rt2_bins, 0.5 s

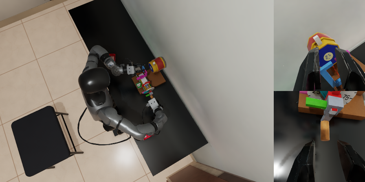R 303 -141 89, 16 72 -68, 97 2 25, 32. L 322 67 225, 96 -29 -7, -28 -84 -46, 23. Camera 87 -322 1257, 12 25 -96, 90 -44 0

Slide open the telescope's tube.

0 128 128 128 128 128 128 152 137 127 127 101 144 150 180
